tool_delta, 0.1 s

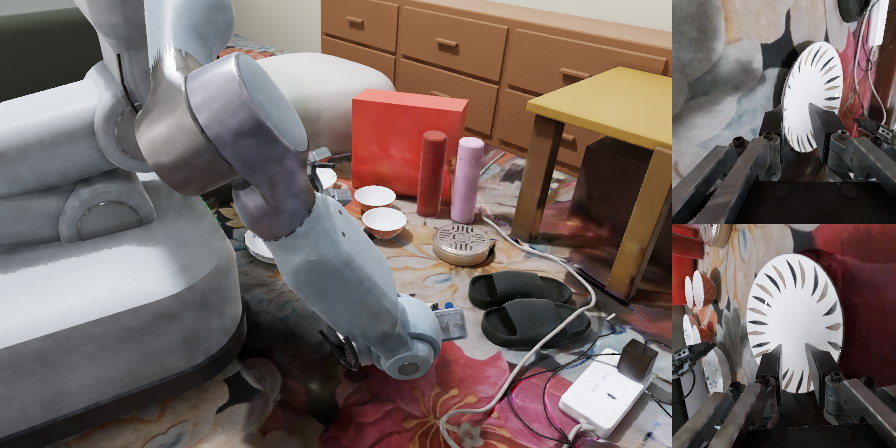R 102 669 716, 6 67 74, 15 73 -67, 22. L 32 664 937, 53 67 -52, 41 -74 -53, 22. Camera 758, 0 53 85, 100 0 0

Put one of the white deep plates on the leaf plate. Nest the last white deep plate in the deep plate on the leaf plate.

R482484510496498500501 L513470474504506491501
